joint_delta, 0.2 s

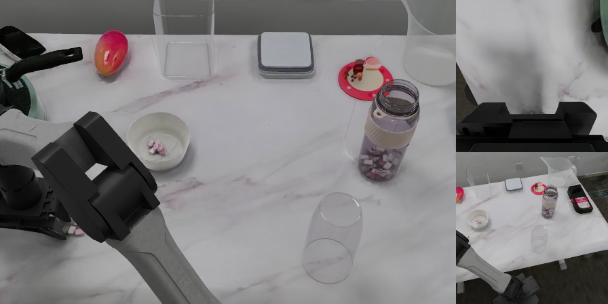R joints 33 129 101 -63 1 -34, 341 193 12, -1 -2 -100, 93 -38 0, 33. Camera -285 103 941, 59 -19 -79, -31 -95 0

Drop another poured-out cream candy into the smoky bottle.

R500498487505494497499
